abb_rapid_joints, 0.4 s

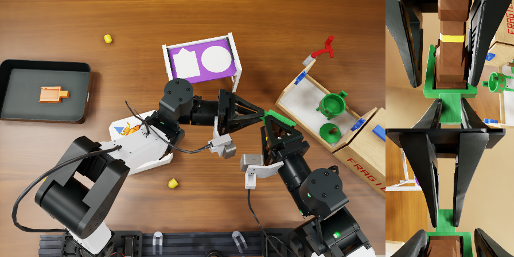R joints 27 23 18 -3 7 -85, 243 -142 238, 92 36 -17, 19 -1 98, 43. L joints -34 105 50 53 59 81, 272 -122 229, -7 -100 0, -18 2 -98, 18. Camera 29 22 903, 30 0 -95, -1 -100 0
T_ROB_R: MoveAbsJ [27.4,23.4,17.6,-3.4,6.6,-85.0], vmax, fine, tool0;
T_ROB_R: g_MoveTo 42.9;
T_ROB_L: MoveAbsJ [-34.3,104.6,49.7,53.3,58.6,81.0], vmax, fine, tool0;
T_ROB_L: g_MoveTo 17.6;

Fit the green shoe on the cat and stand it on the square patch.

T_ROB_R: MoveAbsJ [29.1,21.3,17.8,-5.3,8.9,-84.5], vmax, fine, tool0;
T_ROB_R: g_MoveTo 43.9;
T_ROB_L: MoveAbsJ [-33.7,104.4,49.7,53.3,56.7,80.9], vmax, fine, tool0;
T_ROB_L: g_MoveTo 2.7;
